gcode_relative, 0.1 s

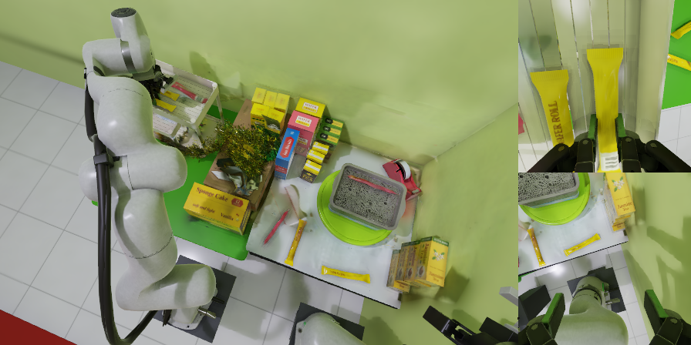R 149 -369 506, 25 -7 -97, -26 -96 0, 91. L 574 623 236, -16 1 -99, -98 10 17, 23. Camera 107 26 1134, 33 12 -93, 34 -94 0

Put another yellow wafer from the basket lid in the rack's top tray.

T2 G91 G1 X-0.1 Y-0.6 Z-0.1 A0.1 B-0.1 C-0.1 S29.2
